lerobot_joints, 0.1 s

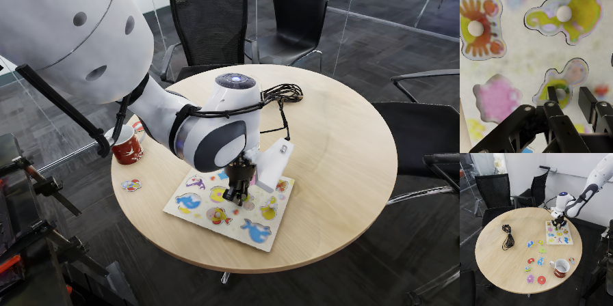R joints -40 67 19 -95 -41 153 -107, 567 -197 19, -3 0 -100, -93 -37 3, 30. Camera 341 -493 589, 39 56 -73, 75 -65 -9
{"j1.pos": -39.5, "j2.pos": 67.2, "j3.pos": 18.5, "j4.pos": -94.7, "j5.pos": -41.0, "j6.pos": 153.0, "j7.pos": -106.8, "grip.pos": 34}

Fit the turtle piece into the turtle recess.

{"j1.pos": -40.7, "j2.pos": 62.8, "j3.pos": 20.0, "j4.pos": -98.0, "j5.pos": -40.2, "j6.pos": 152.0, "j7.pos": -106.9, "grip.pos": 34}
